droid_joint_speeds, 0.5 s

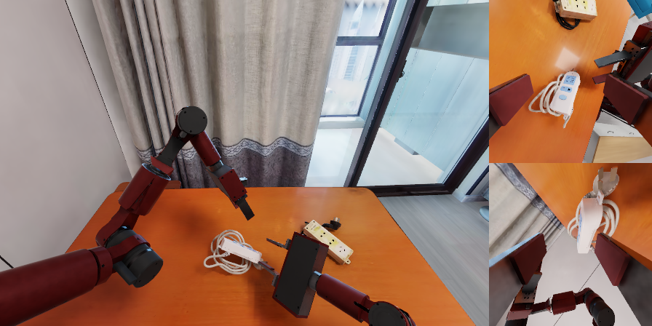R joints 89 -118 -83 -120 27 75 80, 430 -65 121, 69 60 -40, -69 38 -62, 57. L joints -142 -113 120 -78 -45 115 -2, 526 6 192, -19 -47 -86, -84 -38 39, 84. Torso joints 463. Base. Camera 89 0 649, 83 0 -56, 0 -100 0

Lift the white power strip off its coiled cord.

[-0.06, 0.02, -0.05, 0.14, 0.03, -0.19, -0.06, 0.38, 0.00, 0.00, 0.00, 0.00, 0.00, 0.00, 0.00, 0.10, 0.000, 0.000, 0.000, 0.000]
